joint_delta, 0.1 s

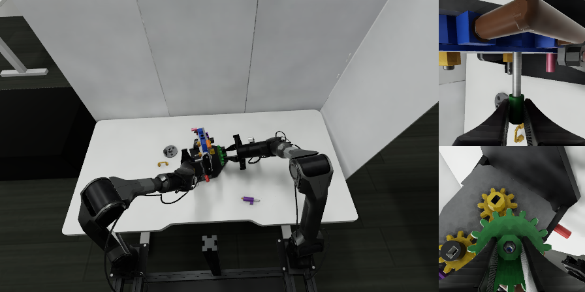R joints 13 114 -62 82 54 7, 372 -59 120, 19 85 -49, -78 -18 -60, 22. L joints -52 99 -53 69 40 -25, 335 85 126, 70 3 -71, -70 -16 -70, 13. Camera -154 -43 970, 56 1 -83, -2 -100 -2

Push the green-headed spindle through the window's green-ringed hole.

R500500500500500500478 L489519471484520512487
